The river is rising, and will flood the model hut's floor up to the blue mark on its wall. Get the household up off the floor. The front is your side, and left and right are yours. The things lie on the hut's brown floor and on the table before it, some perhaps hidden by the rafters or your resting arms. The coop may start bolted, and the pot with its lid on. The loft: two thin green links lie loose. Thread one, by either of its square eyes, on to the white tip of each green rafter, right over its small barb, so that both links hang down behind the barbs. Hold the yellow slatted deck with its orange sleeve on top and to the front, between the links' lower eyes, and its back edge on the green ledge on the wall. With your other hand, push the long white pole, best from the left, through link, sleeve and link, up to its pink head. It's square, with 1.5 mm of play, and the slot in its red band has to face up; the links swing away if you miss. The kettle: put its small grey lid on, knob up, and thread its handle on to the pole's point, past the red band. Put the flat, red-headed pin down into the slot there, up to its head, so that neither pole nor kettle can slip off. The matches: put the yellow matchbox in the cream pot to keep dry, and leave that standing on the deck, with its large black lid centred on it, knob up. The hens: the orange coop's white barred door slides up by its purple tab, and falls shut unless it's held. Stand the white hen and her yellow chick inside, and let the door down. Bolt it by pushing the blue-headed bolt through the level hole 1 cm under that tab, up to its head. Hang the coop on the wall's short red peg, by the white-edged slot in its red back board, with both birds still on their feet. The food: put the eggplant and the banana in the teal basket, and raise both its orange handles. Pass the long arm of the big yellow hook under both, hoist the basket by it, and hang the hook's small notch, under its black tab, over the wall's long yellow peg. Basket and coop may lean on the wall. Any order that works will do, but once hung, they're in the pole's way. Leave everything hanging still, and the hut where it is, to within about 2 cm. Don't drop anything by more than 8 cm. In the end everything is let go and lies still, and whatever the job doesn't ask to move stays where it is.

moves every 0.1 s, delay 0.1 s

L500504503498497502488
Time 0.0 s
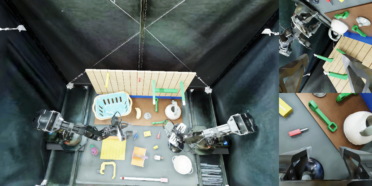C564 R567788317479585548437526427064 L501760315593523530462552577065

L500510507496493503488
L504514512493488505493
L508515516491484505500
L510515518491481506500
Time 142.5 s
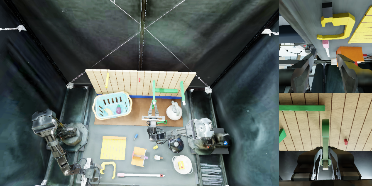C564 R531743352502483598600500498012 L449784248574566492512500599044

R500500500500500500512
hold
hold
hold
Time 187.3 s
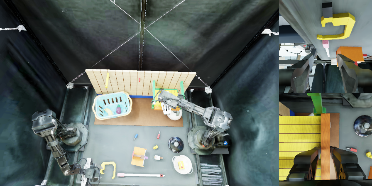C564 R557757347535594498504501600020 L449784248574566492512500599044

R499501510
R499501508
R499500507
R499500507
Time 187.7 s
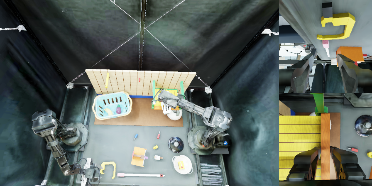C564 R557758348534594498503501600020 L449784248574566492512500599044

R499500507
R500501507
R500500506
R500500503
hold
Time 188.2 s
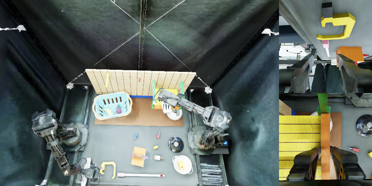C564 R557758349534594498504501600020 L449784248574566492512500599044

hold
hold
L509504500500497502500
L519508499500495502500
L530513497500494504500
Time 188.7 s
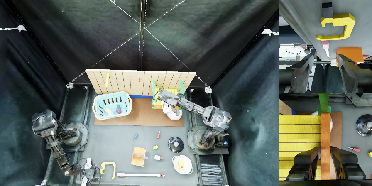C564 R557758350534594498504501600020 L451785248574567493510499599044

L535514495499494505500
L533514494499495505500
L521508495499497503500
L517506495
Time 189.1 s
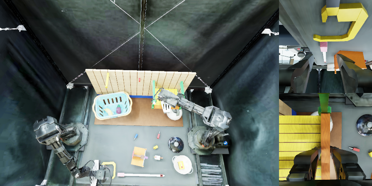C564 R557758350534594498504501600020 L460790247570571498504500600044

L516506495499500502500
L517505497
L515504498499500502500
L513504498
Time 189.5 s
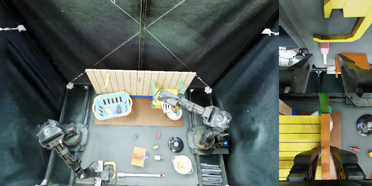C564 R557758350534594498504501600020 L466793246568573498503500600044

L511503498
L510503498500500501500
L510502498
L509502498
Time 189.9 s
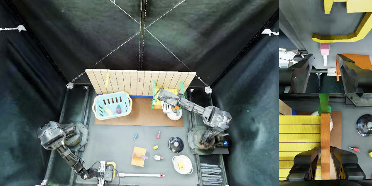C564 R557758350534594498504501600020 L469795246567574498503500600044

L508501498
L506500499
L504499499
L503498499
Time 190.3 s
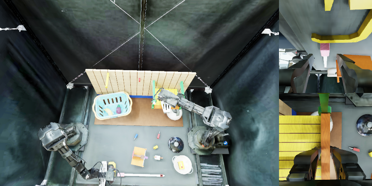C564 R557758350534594498504501600020 L470796246567574498503499600044

L502498499
L502498499
L503498498
L502498499
L502498500
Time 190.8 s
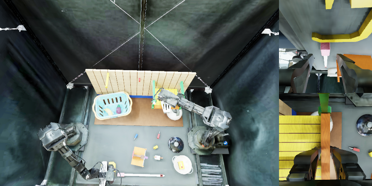C564 R557758350534594498504501600020 L471795245567574498503500600044

hold
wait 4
L508508499
L523523499
L527531500
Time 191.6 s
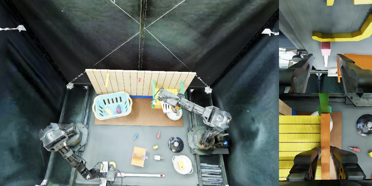C564 R557758350534594498504501600020 L473797245567574498503500600044

L518522502
L506510501
L501503498
L499502499
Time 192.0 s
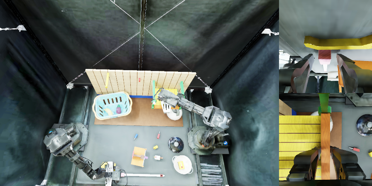C564 R557758350534594498504501600020 L479803245567574498503500600044

L499501498
L498501499
L499500499
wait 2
L499501500501500500460
L499501500501500500460
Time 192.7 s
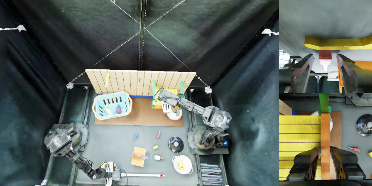C564 R557758350534594498504501600020 L479803245567574498503500600037

L499500499501500500471
L500500499500500500480
L500500499500501500480
L500500500500501500480
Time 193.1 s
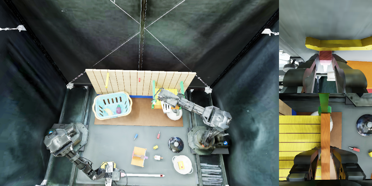C564 R557758350534594498504501600020 L478803245567574499502500600022

hold
hold
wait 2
L500492501
L500485501
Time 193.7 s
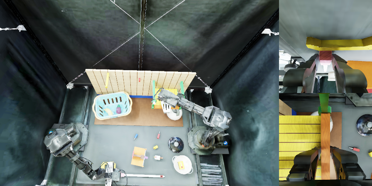C564 R557758350534594498504501600020 L478803245567574498504500600022

L501478501
L502475500
L506469503497500498490
L509465508496501496490
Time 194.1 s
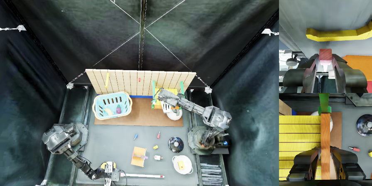C564 R557758350534594498504501600020 L478799245566575498505498600022

L513456516493505493490
L513450524491509491490
L509451528489512490490
L504455528489514489490
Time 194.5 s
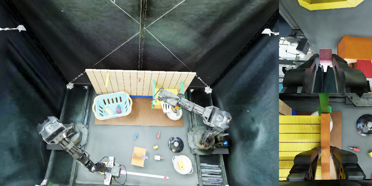C564 R557758350534594498504501600020 L482783250572568486513507599022

L495462528490516490490
L489466528491517492490
L485474532494516494490
L483481533496514496490
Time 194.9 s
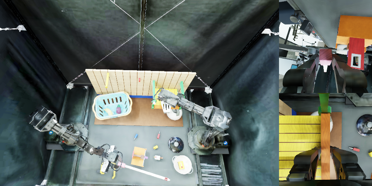C564 R557758350534594498504501600020 L481768260574556464533517593022

L486489526498509498490
L487494527499506500490
L486497531500505501490
L487497536501504501490
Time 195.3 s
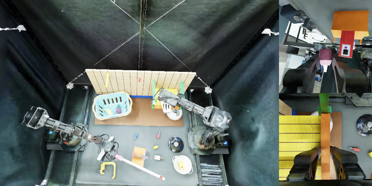C564 R557758350534594498504501600020 L477763270571553454545517588022

L488499538502502502490
L488501539502500503490
L488502540502499504490
L492502526501499503490
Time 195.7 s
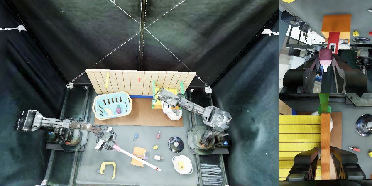C564 R557758350534594498504501600020 L473762284570555454547514587022

L493502525501498503490
L492502530501497503490
L492500539502495504490
L495500527501496502490
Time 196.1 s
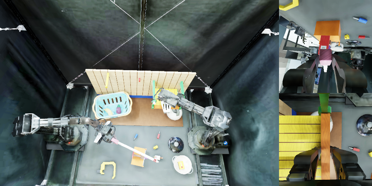C564 R557758350534594498504501600020 L470762295569559457544513589022

L495498527501496502490
L494497531502495502490
L493496540503494502490
L496496528502495501490
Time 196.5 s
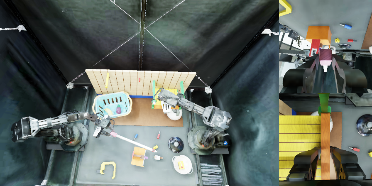C564 R557758350534594498504501600020 L467763306569562463539512591022

L495496527501495502490
L493495531502494502490
L490495540502492502490
L494496528501494501490
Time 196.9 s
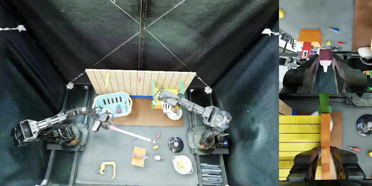C564 R557758350534594498504501600020 L463762316569566470532509594022

L493495527502494501490
L491495531502494502490
L488494539502492502490
L492496527501494501490
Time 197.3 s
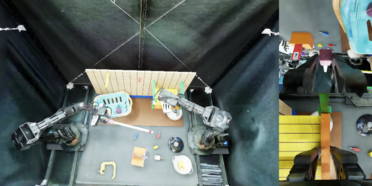C564 R557758350534594498504501600020 L459761327569569477525507597022

L491496527501494501490
L488495531502493502490
L484494538502490502490
L491496526501493501490
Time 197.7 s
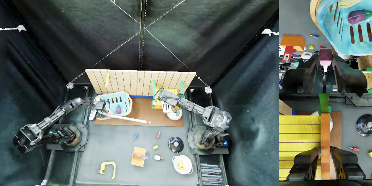C564 R557758350534594498504501600020 L455761335569571484518504598022

L491496524501494501490
L491495525502494501490
L490495527501493501490
L493496524501494501490
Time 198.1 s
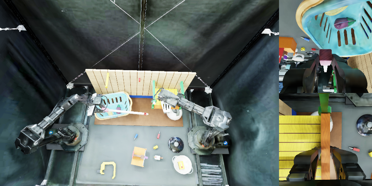C564 R557758350534594498504501600020 L450759346567574493508501600022

L497496520501495501490
L500496515501496500490
L506497510
L509498506
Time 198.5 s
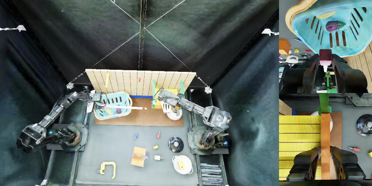C564 R557758350534594498504501600020 L448759351566575499504498600022

L512498503
L513497502
L513497501
L513498502
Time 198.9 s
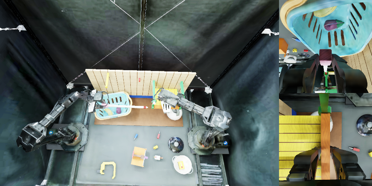C564 R557758350534594498504501600020 L450759352566575500503498600022

L511497502
L508498501
L506498502
L505498502
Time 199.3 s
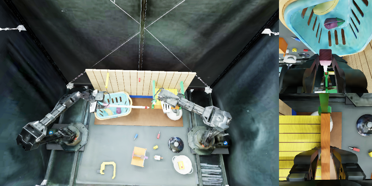C564 R557758350534594498504501600020 L452759352566575499503498600022

L505497502
L504497502
L504498501
L503498500
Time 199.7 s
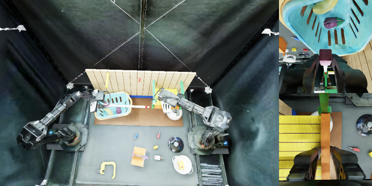C564 R557758350534594498504501600020 L453759353566575499503499600022

L502499500
hold
hold
hold
